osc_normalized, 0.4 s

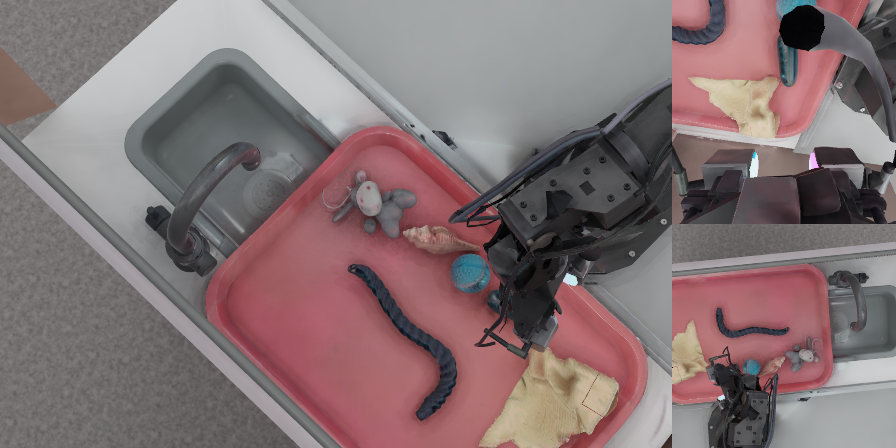R 154 34 225, -11 39 -91, -96 -27 0, 36. Camera 346 -40 909, -14 -15 -98, -73 69 0

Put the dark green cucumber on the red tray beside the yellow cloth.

[-0.004, -0.008, 0.001, 0.003, -0.006, 0.001, -0.58]
